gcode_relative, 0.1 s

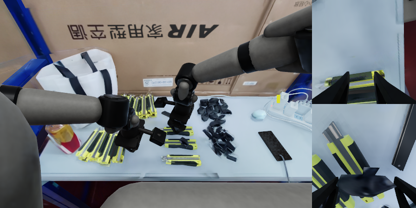R 448 -40 40, 0 1 -100, 91 -42 0, 75. L 336 135 65, 0 0 -100, -97 23 0, 32. Base. Camera 66 60 550, 70 -1 -72, 0 -100 1

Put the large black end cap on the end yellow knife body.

T1 G91 G1 X-0.9 Y1.0 Z-1.4 A0.0 B-0.2 C-0.8 S34.1
T2 G91 G1 X0.0 Y0.0 Z0.0 A0.0 B0.0 C0.0 S33.4
